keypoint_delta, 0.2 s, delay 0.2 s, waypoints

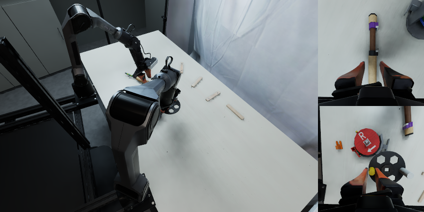R 27 578 429, -7 99 11, 74 -2 67, 14. L -66 642 698, 29 94 -16, -52 1 -86, 38. Camera 688, 1 79 61, 100 -1 0

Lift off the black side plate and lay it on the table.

R536522489515500516501502484 L500500501498500494502501502
